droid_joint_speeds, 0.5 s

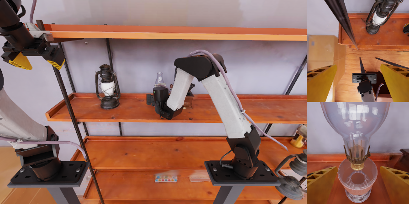R joints 42 130 53 66 42 7, 445 -62 59, 99 -2 -14, -2 -100 0, 94. L joints 22 64 90 -91 10 18, 196 362 299, 45 2 -89, 4 -100 0, 94. Camera -265 -11 412, 88 -2 -48, -1 -100 1

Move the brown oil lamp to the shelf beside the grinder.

[-0.01, 0.01, 0.02, -0.01, 0.00, 0.00, 0.40, 0.00, 0.00, 0.00, 0.00, 0.00, 0.00, 0.00]
